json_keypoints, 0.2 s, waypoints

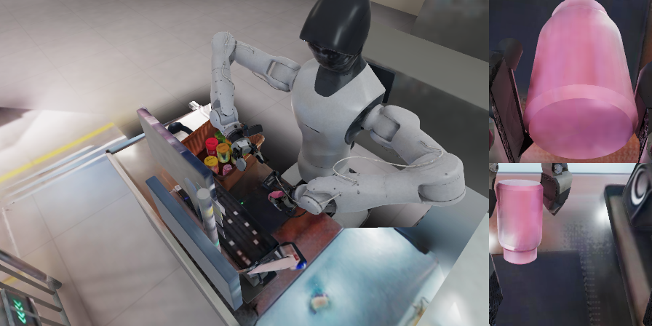R 360 -67 285, 21 93 -29, 97 -17 17, 79. L 338 58 178, -6 -61 -79, -98 -10 15, 52. Camera 838 386 1092, -44 -46 -77, -72 69 -1
{"right": {"points": [335.0, -178.5, 320.6, 312.3, -58.4, 276.9, 408.3, -74.8, 293.7]}, "left": {"points": [345.2, 131.9, 272.4, 302.8, 54.9, 183.2, 373.6, 62.0, 172.4]}}

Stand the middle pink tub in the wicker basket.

{"right": {"points": [336.1, -167.4, 316.8, 311.9, -47.8, 272.8, 406.7, -60.3, 297.5]}, "left": {"points": [353.6, 158.2, 275.0, 330.4, 69.5, 195.9, 361.6, 71.6, 190.8]}}
